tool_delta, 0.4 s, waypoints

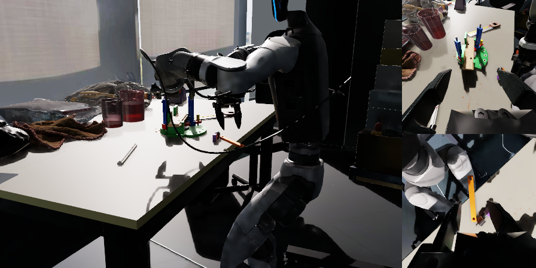R 87 262 1081, 15 90 -41, -92 -3 -40, 45. L -73 172 1058, 5 55 84, 100 0 -6, 81. Camera 312, 0 26 97, 100 0 0

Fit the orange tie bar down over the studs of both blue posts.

R496501508509493495499 L501501498500501500500
